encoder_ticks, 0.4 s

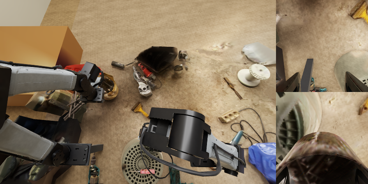R joints 73 140 35 18 0 -6, 66 -91 283, 1 5 -100, 98 -20 0, 79. L joints -18 106 44 -27 -1 -18, 255 225 434, 3 0 -100, 0 -100 0, 55. Camera 55 -1 1045, 37 2 -93, 1 -100 -1
2877,3642,2444,2257,2044,1985,79,1838,3251,2552,1741,2040,1839,55

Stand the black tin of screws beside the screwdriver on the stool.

3037,3646,2505,2215,2045,2000,39,1838,3251,2552,1741,2040,1839,55
